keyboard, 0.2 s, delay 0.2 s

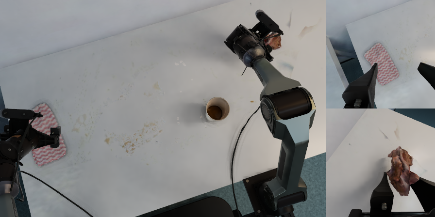R 319 950 453, 51 81 29, 62 -12 -77, 51. L -350 882 162, 4 87 48, 100 -1 -7, 95. Camera 1010, 0 97 25, 100 0 0

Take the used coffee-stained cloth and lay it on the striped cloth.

R> a18 r9 s11 q8 l2 x41
